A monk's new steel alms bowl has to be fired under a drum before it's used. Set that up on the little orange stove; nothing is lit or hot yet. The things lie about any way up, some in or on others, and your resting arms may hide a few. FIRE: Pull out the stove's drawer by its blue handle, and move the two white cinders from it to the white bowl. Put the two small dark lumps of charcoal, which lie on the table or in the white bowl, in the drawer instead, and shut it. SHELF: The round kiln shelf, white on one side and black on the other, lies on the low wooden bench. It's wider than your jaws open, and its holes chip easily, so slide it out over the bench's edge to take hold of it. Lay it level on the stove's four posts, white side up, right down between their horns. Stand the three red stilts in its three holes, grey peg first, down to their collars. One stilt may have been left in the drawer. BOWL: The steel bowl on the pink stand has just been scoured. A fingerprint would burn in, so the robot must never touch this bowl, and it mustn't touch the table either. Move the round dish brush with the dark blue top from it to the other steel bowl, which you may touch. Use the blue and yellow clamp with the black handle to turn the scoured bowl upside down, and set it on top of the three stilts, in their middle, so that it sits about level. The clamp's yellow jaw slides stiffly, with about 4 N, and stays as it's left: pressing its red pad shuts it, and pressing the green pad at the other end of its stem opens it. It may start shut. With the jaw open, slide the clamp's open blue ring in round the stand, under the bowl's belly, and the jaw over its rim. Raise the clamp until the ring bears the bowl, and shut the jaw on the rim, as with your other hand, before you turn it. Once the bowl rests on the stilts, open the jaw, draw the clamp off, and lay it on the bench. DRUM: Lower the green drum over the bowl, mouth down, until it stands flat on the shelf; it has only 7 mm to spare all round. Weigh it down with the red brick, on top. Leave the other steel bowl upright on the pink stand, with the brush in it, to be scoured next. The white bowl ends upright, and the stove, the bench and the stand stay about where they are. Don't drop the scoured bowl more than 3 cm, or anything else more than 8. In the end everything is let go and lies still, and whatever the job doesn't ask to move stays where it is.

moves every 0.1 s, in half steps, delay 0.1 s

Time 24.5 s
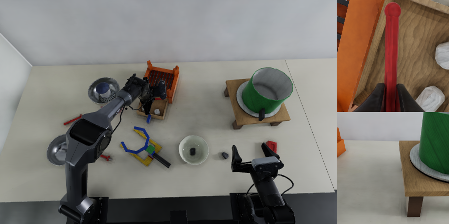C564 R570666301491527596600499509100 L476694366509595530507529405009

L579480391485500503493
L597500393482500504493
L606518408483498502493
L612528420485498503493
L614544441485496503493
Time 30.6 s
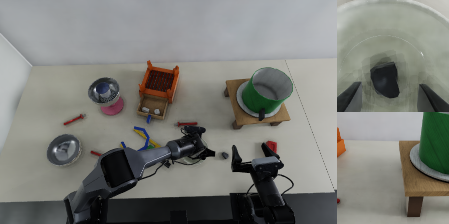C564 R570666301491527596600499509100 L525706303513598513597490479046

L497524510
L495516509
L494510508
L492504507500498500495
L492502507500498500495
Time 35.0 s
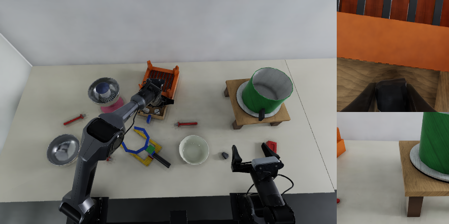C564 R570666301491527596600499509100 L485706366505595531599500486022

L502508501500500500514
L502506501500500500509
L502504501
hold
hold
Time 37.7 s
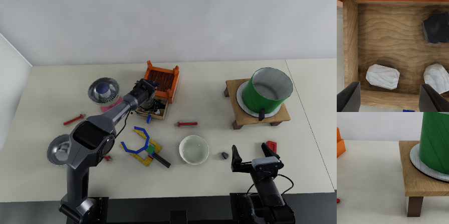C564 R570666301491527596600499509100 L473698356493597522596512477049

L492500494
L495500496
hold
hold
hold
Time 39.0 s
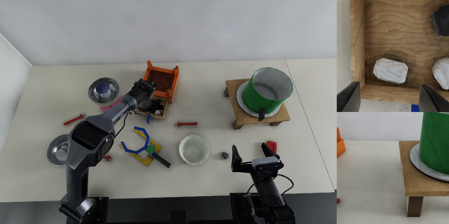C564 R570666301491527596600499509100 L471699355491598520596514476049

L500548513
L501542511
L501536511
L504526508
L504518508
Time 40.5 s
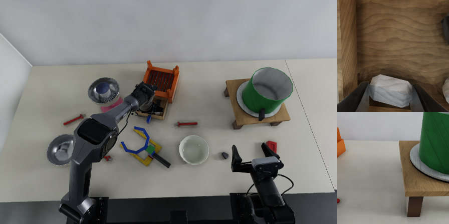C564 R570666301491527596600499509100 L470707356491598520596514476035

L502504501500500500505
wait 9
L500476497
L500450497
L519422479498506499500
L538398461498514496500
L571400434499526492500
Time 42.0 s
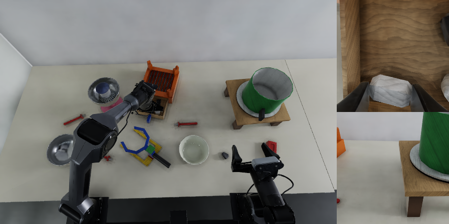C564 R570666301491527596600499509100 L471703356491598520596514475035

L600414413501536488500
L615436397500544487500
L615450389498546486500
L616456392499550484500
L615456397501550483500
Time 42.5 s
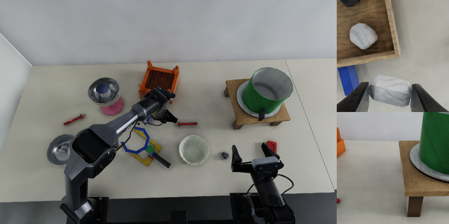C564 R570666301491527596600499509100 L490693339501598518587508452035

L616462398502554481500
L618466396501554478500
L618474396501558478500
L618480396501560478500
L608496406501560478500
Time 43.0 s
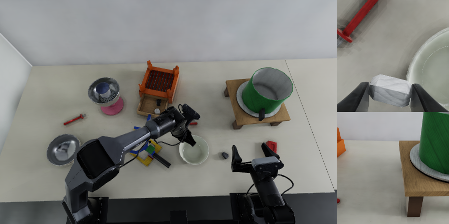C564 R570666301491527596600499509100 L513692319518598512565498424035

L599512414500558480500
L568534444499540484500
L540550468500524490500
L518548486500512493500
L509542495502506494500
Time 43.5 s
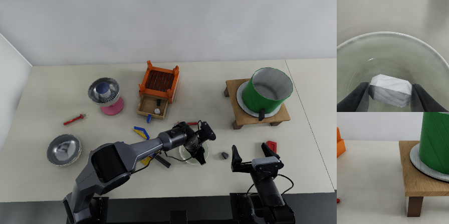C564 R570666301491527596600499509100 L527703306529596504540492409035

L508524496504504495500
L508510499504502495500
L508498496
L505496494
L502496491498504499514
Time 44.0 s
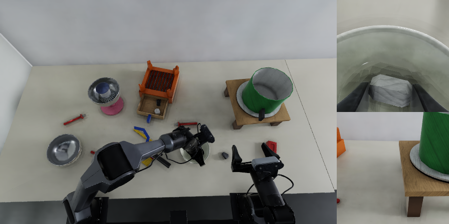C564 R570666301491527596600499509100 L529707307531595506539492408035

L500496490497504500514
L499496492500504500509
L502486494
L504484495
L505484496
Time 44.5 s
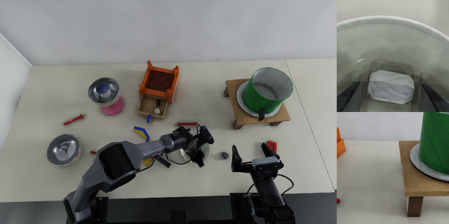C564 R570666301491527596600499509100 L528709306530595504539492408048

L504486498
L501490498
L500494500
hold
hold
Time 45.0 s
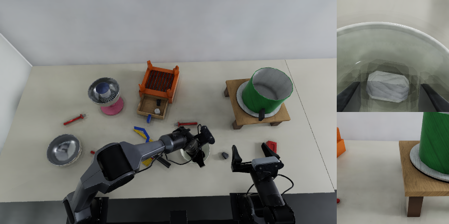C564 R570666301491527596600499509100 L529707306531595505538492408048

hold
R524496505493514500500 L494478501
R547492508484528501500 L489454501
R583482516472548501500 L500422500500494500500
R607478519462560504500 L514400501501490498500
R628476520457566507500 L560412498506470495500
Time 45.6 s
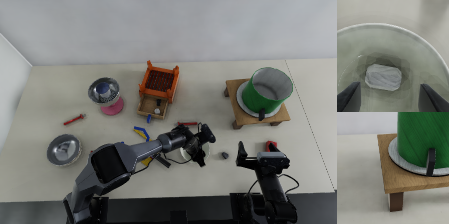C564 R580664303512539591599500487100 L529697305532595505539491408048

R640476522456566511500 L597432492512456491500
R638476521462558514500 L613468481516438489500
R631476520466550514500 L611498474516430489500
R599482516477536513500 L590530468516426492500
R575488510484526511500 L574546466517426491500
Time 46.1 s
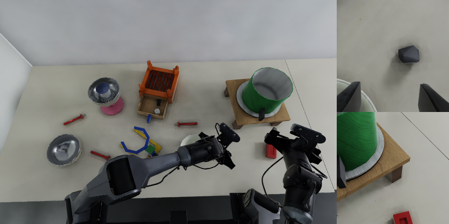C564 R605659307539561569587499451100 L550688301534591525566496425048

R543498503490514507500 L541550473513442493500
R521502499493508502500 L516548482511458496500
R507504498 L502530497507476498500
R502502497 L498514509506486499500
L497504513506494499500
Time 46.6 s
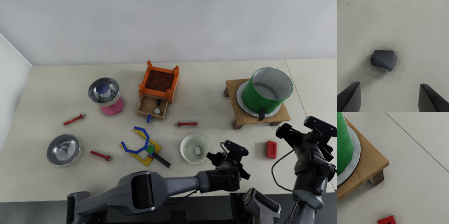C564 R612658308544565562582499443100 L557697294526587541586498449048

L497502513
L499504512
L499504512
L498504509
L498504506
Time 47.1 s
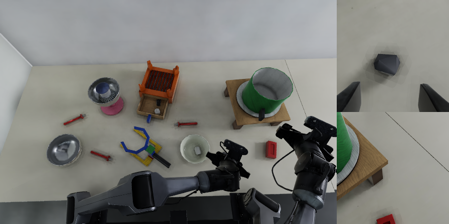C564 R612658308544566561582498443100 L557697295526586543587499450048

L499504504
hold
hold
hold
hold
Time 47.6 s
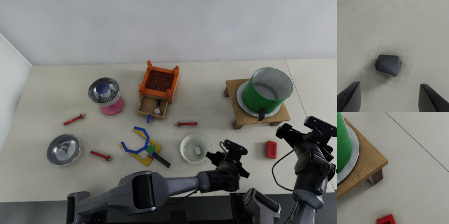C564 R612658308544566561582498443100 L557697295526586544587499450048

hold
L498498506502522501500
L496498515506546502500
L495494519509568505500
L498486519510578500500
L502482514510582500500
L504482511511582499500
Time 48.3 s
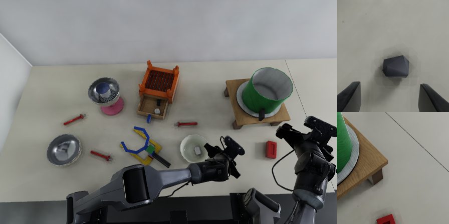C564 R612658308544566561582498443100 L554699300537587533559506419048

L503484510511578499500
L500484510511576499500
L500484510511574499500
L500484510510576500500
L498482509510570500500
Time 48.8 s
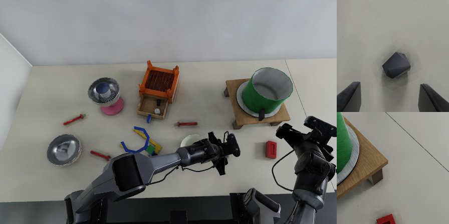C564 R612658308544566561582498443100 L553698303548587514509511401048

L497484508508566499500
L499492502503544500500
L501498496500524500500
L502500494497508500500
L503498492
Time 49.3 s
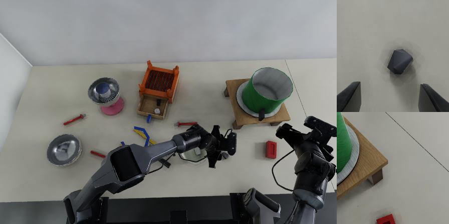C564 R612658308544566561582498443100 L552697305550587503480514403048

L505498494
L505496494
L504498495
L502498497
hold
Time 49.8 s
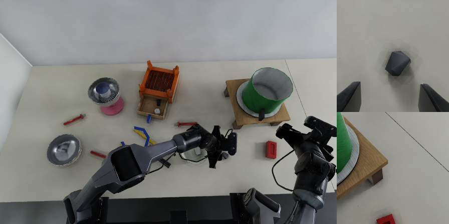C564 R612658308544566561582498443100 L552696305550586501480513403048

hold
hold
L510516493
L524532485
L532548484
L539554489
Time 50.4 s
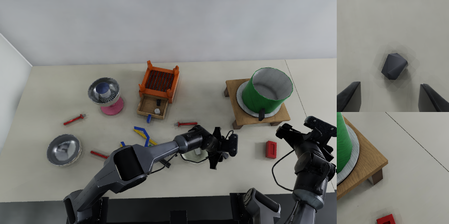C564 R612658308544566561582498443100 L554700303549587500479512403048

L535544497
L530532503
L525520504504498495500
L521512506504498495500
L515504504504498495500
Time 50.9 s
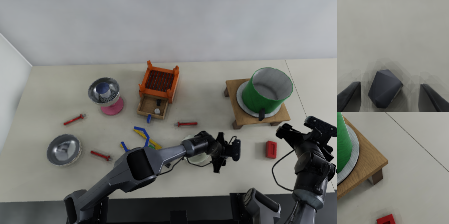C564 R612658308544566561582498443100 L559709302549587500478512403048

L512500504
L508496503502498497495
L508496503502498497495
L508496503502498497490
L506496502502498497490
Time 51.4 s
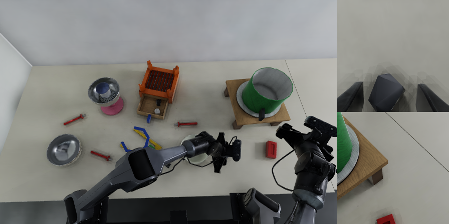C564 R612658308544566561582498443100 L560709302550587500479512403041

L506496502502500497490
L504498501501500498490
L502500501501500498490
L500500500500500500490
L500500500500500500490
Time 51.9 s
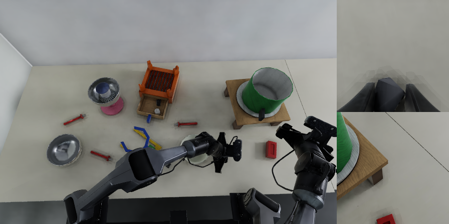C564 R612658308544566561582498443100 L561709303551586501480513403024

L498502499500500500490
L498500499500500500495
L498500499500500500495
L498502499500500500495
L498500499500500500505
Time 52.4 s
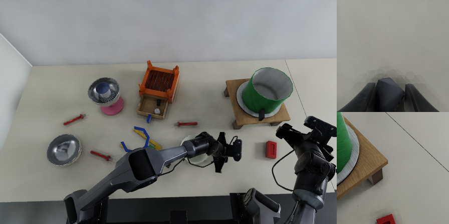C564 R612658308544566561582498443100 L561709303551586501480513403024

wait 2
L498474499
L497450498
L481420511499492502500
L466398524498486503500
L434406553496468505500
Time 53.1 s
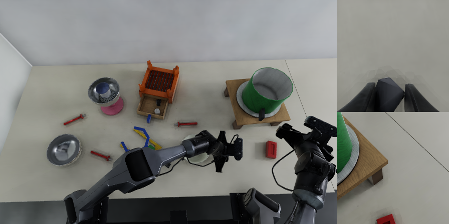C564 R612658308544566561582498443100 L560702302551586502481513403024

L405424574494454508500
L384446592494442511500
L376460596493438512500
L374468595493438512500
L372472594493436510500
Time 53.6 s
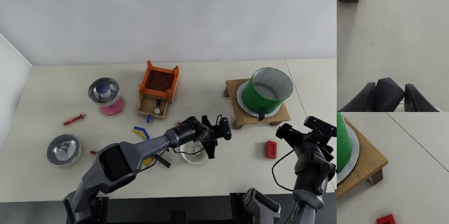C564 R612658308544566561582498443100 L542688316544588515513510401024

L372478594493436510500
L371482592494436511500
L370488594494436511500
L368492593493436512500
L368498593493434512500
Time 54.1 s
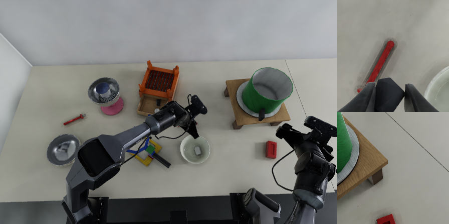C564 R612658308544566561582498443100 L518685334529592528553508416024

L366502592493434512500
L371504592494436511500
L372512594495436509500
L372526591494436511500
L370534590494436511500
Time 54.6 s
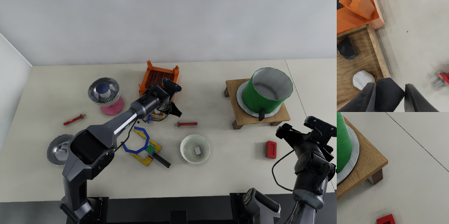C564 R612658308544566561582498443100 L491686353508594533586510450024

L383542579494442511500
L396548569494448511500
L429560546497466508500
L456570527498480506500
L476564515499490504500
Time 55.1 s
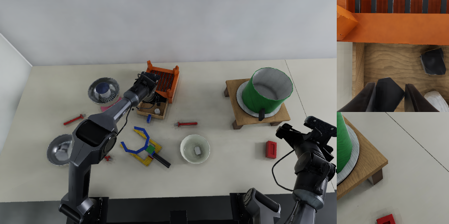C564 R612658308544566561582498443100 L474696364494595530596513477024

L490558510
L490544510
L491534508
L491520508
L490510507
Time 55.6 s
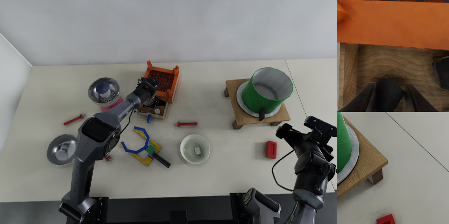C564 R612658308544566561582498443100 L473706365493595530597514479024

L490504507502498501514
L491504505502498501514
L491504505500498503509
L491502505
L492502504
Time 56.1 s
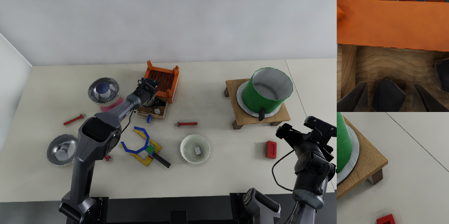C564 R612658308544566561582498443100 L473706365493595530597514479037

L495500504
L496498502
hold
hold
hold
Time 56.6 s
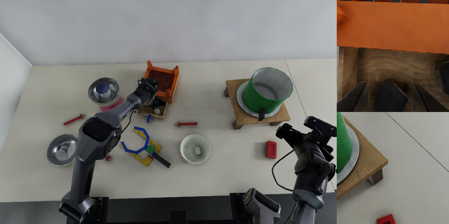C564 R612658308544566561582498443100 L473706366492595531597515480037

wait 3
L504480495
L506462492
L514436478496504492500
L524414465494504485500
L542440449486508472511
L554476436478508463511
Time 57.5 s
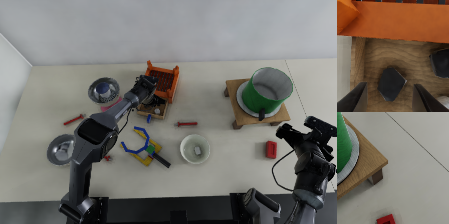C564 R612658308544566561582498443100 L474698363495596528597511480040

L551504441477508465506
L541512453480506470500
L527504475492504481500
L517494491499502489500
L510490500503502492500
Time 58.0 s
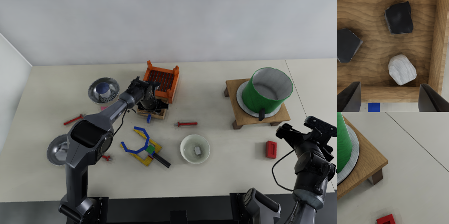C564 R612658308544566561582498443100 L481699353512598513597491477048

L509490502505502494500
L509490502504502495500
L508490503
L506492502
L504494501
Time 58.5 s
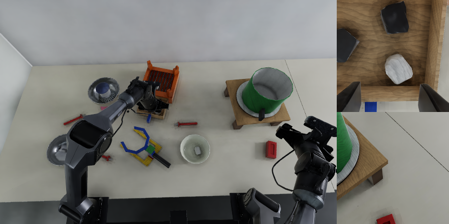C564 R612658308544566561582498443100 L481698352514598514597490476048

L502496501
hold
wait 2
L504512501
L509522505502502501500
L511534506
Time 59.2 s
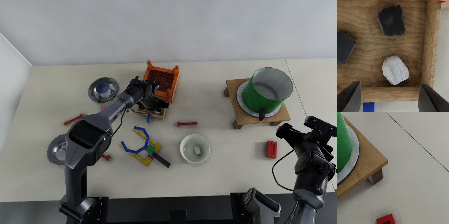C564 R612658308544566561582498443100 L482697353515598516596489476048

L508544506
L508548503
L509548502
L507542500
L508536499
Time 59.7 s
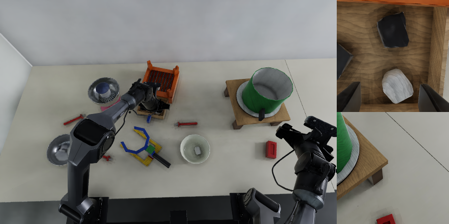C564 R612658308544566561582498443100 L483704355515597516597489476048

L507526498
L507518498
L505514496499502502495
L506512495499502502495
L506510495499502502490
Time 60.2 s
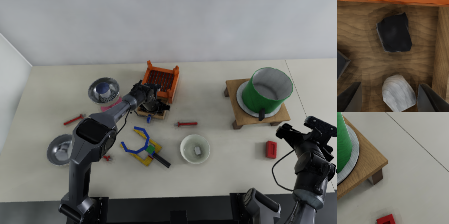C564 R612658308544566561582498443100 L483706355515597516597489476045

L505510494497502500490
L504510495497500500490
L501506498500500500490
L501502498500500500490
L501500498500500500490
